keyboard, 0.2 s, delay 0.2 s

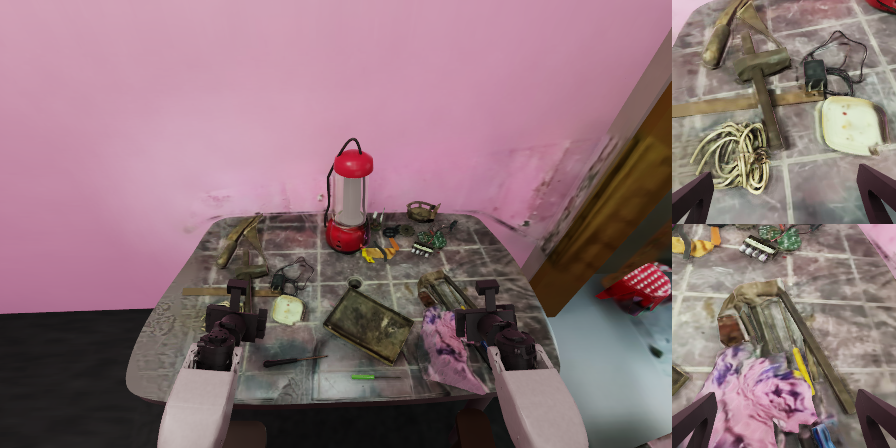R 355 730 444, 7 60 79, 99 -13 1, 88. L -226 728 441, -4 61 79, 99 13 -5, 89. Base. Camera 896, 1 69 72, 100 -1 0

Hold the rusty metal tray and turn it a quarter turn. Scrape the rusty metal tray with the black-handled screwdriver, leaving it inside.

R> a12 f7 w10 k2 q5 x13 L> d2 f9 s7 e8 l1 x12
